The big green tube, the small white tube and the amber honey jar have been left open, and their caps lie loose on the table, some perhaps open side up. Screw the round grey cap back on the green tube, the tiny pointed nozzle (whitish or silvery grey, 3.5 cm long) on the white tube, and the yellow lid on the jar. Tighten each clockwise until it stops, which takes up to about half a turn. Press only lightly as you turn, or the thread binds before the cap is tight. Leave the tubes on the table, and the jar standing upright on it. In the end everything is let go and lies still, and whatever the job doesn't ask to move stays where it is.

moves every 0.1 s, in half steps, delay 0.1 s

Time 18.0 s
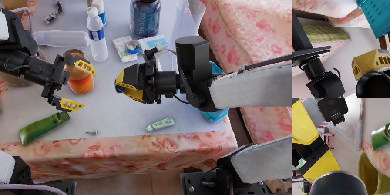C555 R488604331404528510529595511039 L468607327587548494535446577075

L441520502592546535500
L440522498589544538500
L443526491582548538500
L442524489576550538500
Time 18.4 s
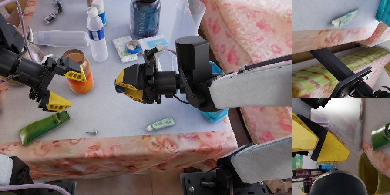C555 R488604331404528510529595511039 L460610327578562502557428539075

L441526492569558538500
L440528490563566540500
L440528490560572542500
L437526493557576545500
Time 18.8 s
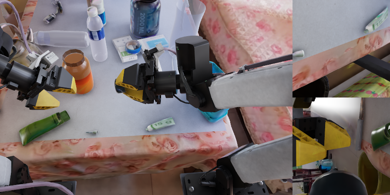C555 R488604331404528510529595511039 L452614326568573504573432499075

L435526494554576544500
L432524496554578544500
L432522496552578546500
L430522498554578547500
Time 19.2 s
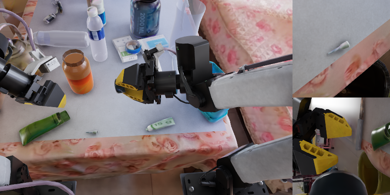C555 R488604331404528510529595511039 L443620324553585502575455452075

L432522494551576547500
L434522490547576545500
L443530491539566541500
L451536492532558536500
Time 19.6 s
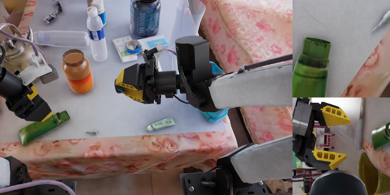C555 R488604331404528510529595511039 L435623324538592508561481423075

L466534491521540524500
L477526493512526516500
L483512498508514511500
L487504500506506508500
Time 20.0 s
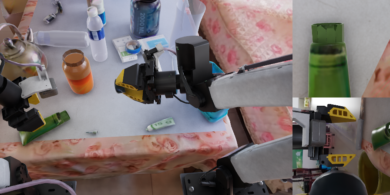C555 R488604331404528510529595511039 L432629323530595511546495411075

L489500498502502506500
L490498500
L488498501
L488498501
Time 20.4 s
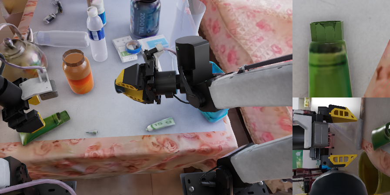C555 R488604331404528510529595511039 L431630323530595511544496410075

L491498502
L494496502
L497496502
L498496504
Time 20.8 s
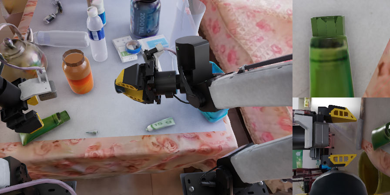C555 R488604331404528510529595511039 L430630323528595511544497410075

hold
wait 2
L499508506503500500510
L500520507503498500510
L502544506499496498505
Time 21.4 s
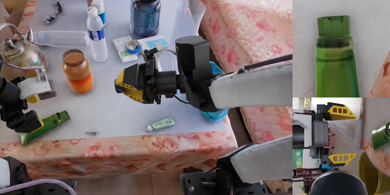C555 R488604331404528510529595511039 L430630325527595514544500410083

L506566501492494496500
L510576493488492494500
L512576486488492494500
L512568483488494494500
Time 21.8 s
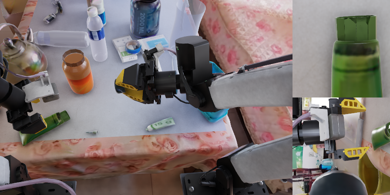C555 R488604331404528510529595511039 L428639328525595517546504411085

L513564480488496494500
L513552480488498494500
L513540480489498496500
L512526483491498494500
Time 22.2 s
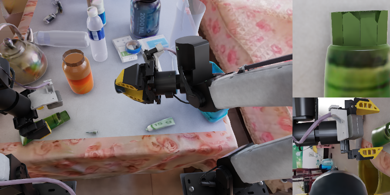C555 R488604331404528510529595511039 L428646327526595516547503412085

L511520484492498496500
L512516486492498496500
L514516485492498496500
L512514483491498494500
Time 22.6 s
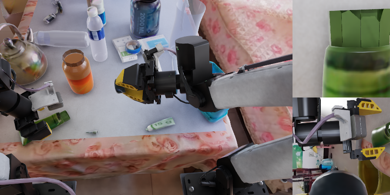C555 R488604331404528510529595511039 L428647327526595517547503412085

L511514484491498494500
L510510487492498496500
L508506491495498496500
L506502495
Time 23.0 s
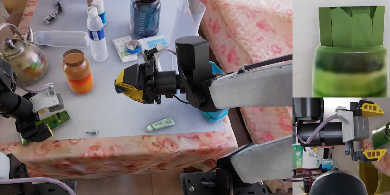C555 R488604331404528510529595511039 L429648326526595514548500412085

L505502496
L504500499
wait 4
L502500499500500500491
L500500500500500500491
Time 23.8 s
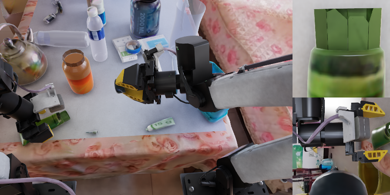C555 R488604331404528510529595511039 L429649326527595514548499412083

L500500500500500500482
L500500500500500500482
L500500500500500500482
L500500500500500500482
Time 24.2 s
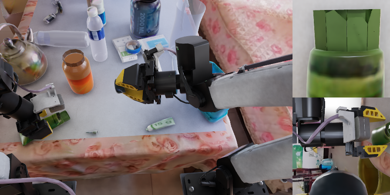C555 R488604331404528510529595511039 L429649326527595514548499412058

L500500500500500500482
L498500501501500502482
L498500501500500500482
L500500500500500500491
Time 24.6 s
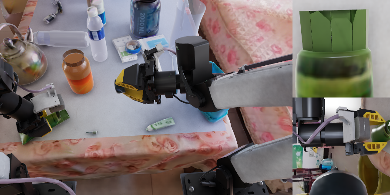C555 R488604331404528510529595511039 L430649326527595514548499412046

L498500501500500500491
L500500500500500500491
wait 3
R501498502509496498490 L500482500
R503498500519492498490 L498464501
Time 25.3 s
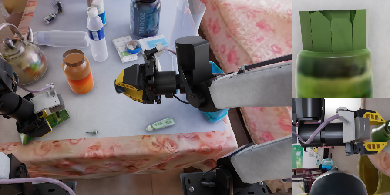C555 R488604331404528510529595511039 L430649325527595513548498412046

R504496502542484496490 L507428502503506498490
R507494502560478492490 L507396520514510499490
R508492504577474489490 L531388524524526489490
R510488507588470491490 L556400518529540478490
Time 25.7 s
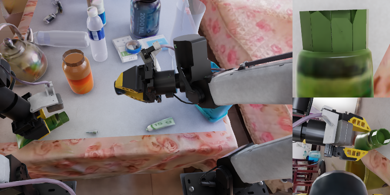C555 R487605330405532505532589532039 L433638320532594506545490411046

R513484510597468492490 L584418524527552467490
R513480510602466493490 L599428541530558460490
R512478509604466491490 L606430573530556457490
R512478509604466491490 L609434588526552455490
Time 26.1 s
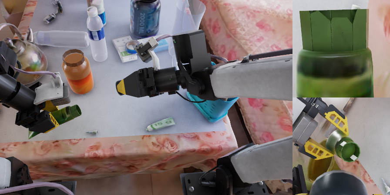C555 R489604330407536503528565570039 L448628322550587501518490402046

R513480510604466491490 L599438578522540463490
R515482514604466491490 L590440559520528470490
R515484514601466491490 L568448536514514479490
R515484516601464491490 L548456524509506486490
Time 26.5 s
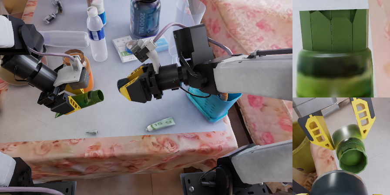C555 R490603330408539503516531594039 L461622330561579496499495400046

R516486515598462491490 L526468518506500491490
R516486515598460491490 L515474519506498495490
R515486514598458491490 L507476520508498497490
R515486514598456491490 L506476521508498497490
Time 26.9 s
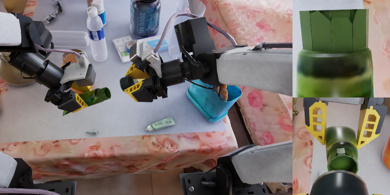C555 R492601331410543501496488599039 L465621331564577494497495400046

R515488514597454492490 L506476521509500496490
R516490515597454492490 L506476521509500496490
R514494515594454491490 L504480515508500497490
R512500513590456489490 L503486508
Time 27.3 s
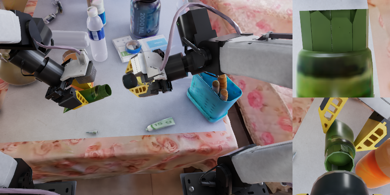C555 R493599331411546499472447580039 L466619332564577496498497400046

R500508513581462491490 L502490503
R488516511572466493490 L501492502
R471526512558472494490 L501494502
R458536504544476495490 L500496503
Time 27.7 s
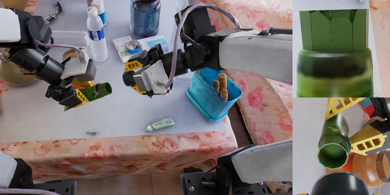C555 R492599333413549501457422546039 L466618333565576497497498400046

R460540500529484495490
R469542496518490494490
R487538492507498492490
R500536490500500493490
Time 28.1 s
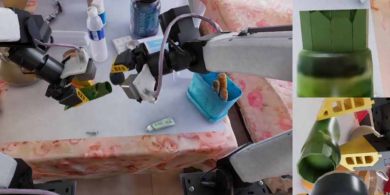C555 R485601335412548502453415524039 L466618333565576497497499400046

R508530491496502495490
R508526491496502495490
R508526491494502495490
R508524491494502495490
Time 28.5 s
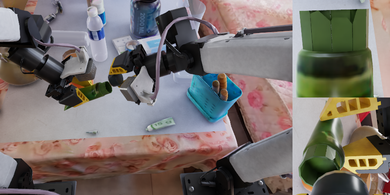C555 R484603335413549502452415523039 L466618333565576497497499400046

R507518492495502496490
R505512496
R503506498
hold
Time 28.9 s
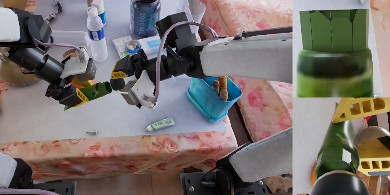C555 R485605334414551502451416525039 L466618333565576497497499400046

hold
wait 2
R497504500
R493508498
R490512497500500500490
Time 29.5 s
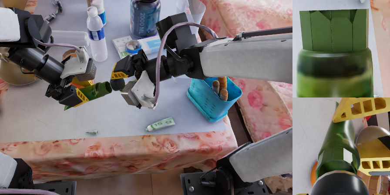C555 R485606334414551502451416524039 L466618333565576497497499400046

R488516494
R492512496
R496508495
R499502498
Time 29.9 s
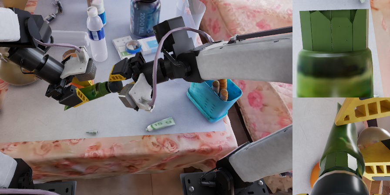C555 R484607333414551502451416524039 L466618333565576497497499400046

hold
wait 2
R493504498502498499490
R489506498504498499490
R486508501506496501490
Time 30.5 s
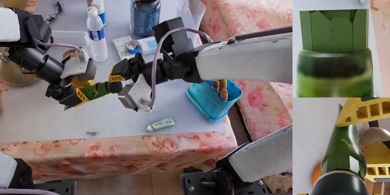C555 R483608333414551502451416524039 L466618333565576497497499400046

R491506502
R492510499
R488508497504498499490
R485512496504496499490
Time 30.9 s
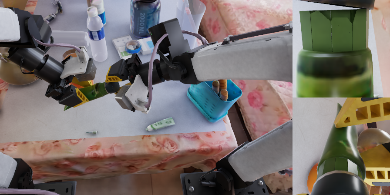C555 R481609334414551502451415521039 L466618333565576497497499400046

R489508496
R489508496
R488508497503496500490
R485510496
